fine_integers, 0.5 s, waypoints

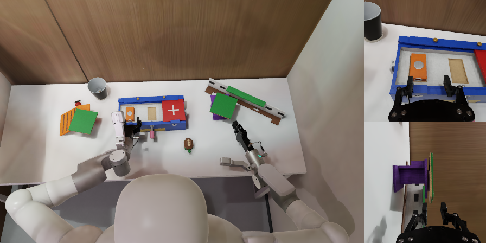R 515 -290 91, 93 37 0, 0 0 100, 24. L 538 165 111, 88 -4 -47, 3 -99 15, 53. Camera 1 -25 1228, 43 -2 -90, -3 -100 1
51484,-28996,9100,10067,14867,14766,2381,53762,16513,11088,25971,1571,15533,5265

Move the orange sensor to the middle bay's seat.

51479,-28978,9097,10077,14876,14753,2346,55321,17920,9298,27381,425,15758,5352
